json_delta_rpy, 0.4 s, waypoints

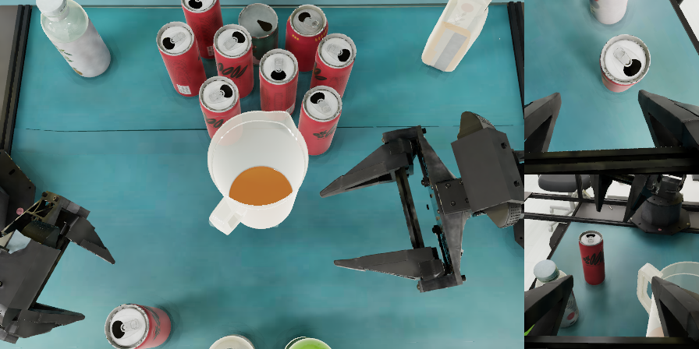R -70 -64 303, -16 95 -27, 99 16 1, 64. L -122 207 200, -27 -57 -78, -91 42 1, 64. Camera -165 6 807, 28 1 -96, 0 -100 -1

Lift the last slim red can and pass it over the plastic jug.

{"right": {"position": {"x": -3.8, "y": 7.9, "z": -27.4}, "rotation": {"roll": 4.0, "pitch": 0.8, "yaw": 0.3}, "grip": 1.00}, "left": {"position": {"x": -21.5, "y": 5.4, "z": -24.4}, "rotation": {"roll": 3.6, "pitch": -1.2, "yaw": -4.1}, "grip": 1.00}}
